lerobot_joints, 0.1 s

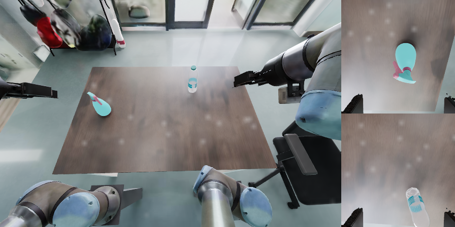R joints 60 -125 112 -100 -75 -31, 388 -292 407, 46 5 -89, -9 100 1, 88. L joints 75 -132 113 -99 -84 -13, 332 384 426, 48 -1 -88, -1 100 -2, 87. Camera 81 -4 754, 48 -3 -88, -3 -100 2
{"right_j1.pos": 60.3, "right_j2.pos": -125.3, "right_j3.pos": 111.9, "right_j4.pos": -100.3, "right_j5.pos": -75.0, "right_j6.pos": -30.8, "right_grip.pos": 100, "left_j1.pos": 75.0, "left_j2.pos": -132.2, "left_j3.pos": 112.6, "left_j4.pos": -99.3, "left_j5.pos": -83.9, "left_j6.pos": -13.2, "left_grip.pos": 99}

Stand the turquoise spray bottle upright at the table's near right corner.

{"right_j1.pos": 76.1, "right_j2.pos": -121.3, "right_j3.pos": 112.9, "right_j4.pos": -106.6, "right_j5.pos": -80.5, "right_j6.pos": -21.3, "right_grip.pos": 100, "left_j1.pos": 78.0, "left_j2.pos": -136.3, "left_j3.pos": 113.5, "left_j4.pos": -96.2, "left_j5.pos": -85.4, "left_j6.pos": -10.5, "left_grip.pos": 99}
